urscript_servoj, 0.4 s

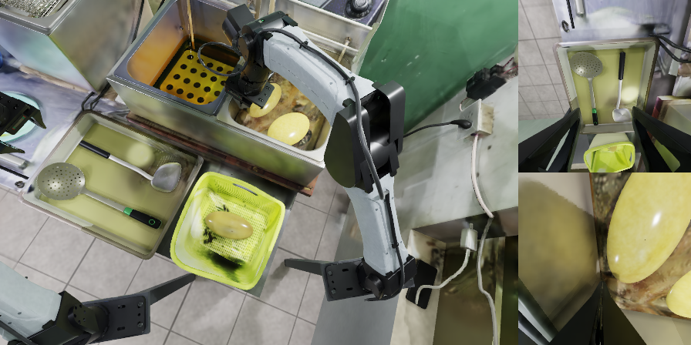R joints 25 141 127 -67 -7 60, 460 -62 236, 10 18 -98, -56 -80 -21, 0. L joints 18 128 108 -69 -2 -39, 413 441 245, 0 3 -100, 84 -55 -1, 68. Camera 88 -12 801, 30 -11 -95, -14 -99 7
servoj([0.4419, 2.4541, 2.2213, -1.1654, -0.1251, 1.0514]) # right
rq_move(255) # right
servoj([0.3159, 2.2383, 1.8912, -1.2126, -0.0267, -0.6740]) # left
rq_move(79) # left

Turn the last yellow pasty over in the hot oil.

servoj([0.4419, 2.4674, 2.1056, -1.0263, -0.1274, 1.0435]) # right
rq_move(77) # left
